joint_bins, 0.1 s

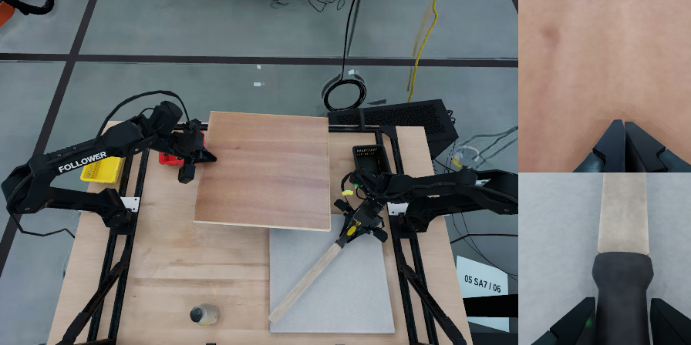R joints -27 70 10 -8 -58 -64, -54 -254 54, -66 56 -50, 66 76 -2, 23. L joints 36 68 52 -30 27 24, 129 155 218, 0 -77 -64, -100 -1 0, 0. Camera -274 12 1025, 41 1 -91, 2 -100 0

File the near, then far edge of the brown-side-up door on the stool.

138 122 133 118 144 134 0 128 128 128 128 128 128 0
